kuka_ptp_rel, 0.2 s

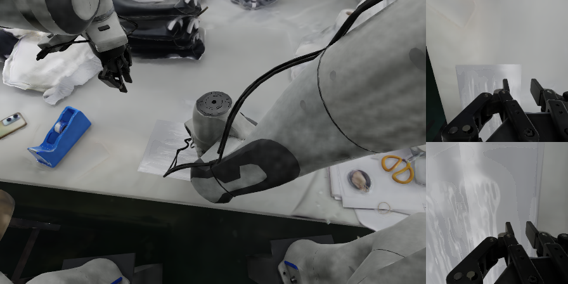R joints 32 6 9 -153 -3 160 -32, 311 -31 50, -1 0 -100, -96 28 1, 26. L joints -36 -1 24 -125 1 123 92, 518 207 241, -1 2 -100, 96 -27 -1, 36. Camera 71 2 695, 46 -7 -88, -8 -100 4

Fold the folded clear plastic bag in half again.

R: PTP_REL {A1 -5.49, A2 2.44, A3 -1.52, A4 4.63, A5 5.15, A6 -4.95, A7 -11.61}
R: GRIP(7.4)
L: PTP_REL {A1 1.18, A2 -2.72, A3 -0.09, A4 -8.52, A5 1.70, A6 5.99, A7 -0.34}
L: GRIP(37.0)
